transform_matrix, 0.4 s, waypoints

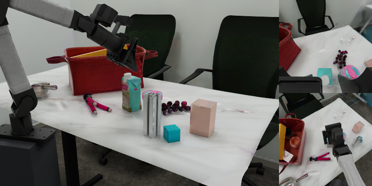R 287 -264 166, 63 -54 -56, -65 -76 0, 74. Camera -736 -593 432, 91 26 -32, 27 -96 -1
matrix: 0.429 -0.646 0.632 0.287 -0.358 -0.764 -0.537 -0.264 0.829 0.004 -0.559 0.166; gripper: 0.074

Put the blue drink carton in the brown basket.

matrix: 0.457 -0.646 0.612 0.286 -0.385 -0.764 -0.518 -0.262 0.802 0.001 -0.597 0.138
